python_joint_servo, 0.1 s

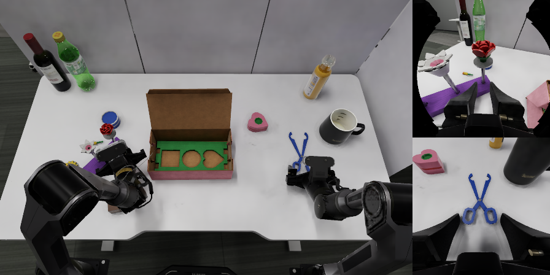R joints -2 105 -16 1 -39 -4, 313 -318 16, 71 -2 -70, -3 -100 0, 84. L joints -38 112 -30 -70 -59 13, 349 263 62, 79 41 -45, 46 -89 -1, 27. Camera -7 -13 853, 45 1 -89, 2 -100 0
right.servo_j([-0.030, 1.830, -0.278, 0.024, -0.680, -0.064])
right.gripper.move(0.084)
left.servo_j([-0.665, 1.956, -0.529, -1.229, -1.036, 0.222])
left.gripper.move(0.027)

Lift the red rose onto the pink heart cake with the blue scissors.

right.servo_j([-0.038, 1.830, -0.289, 0.000, -0.686, -0.047])
left.gripper.move(0.026)
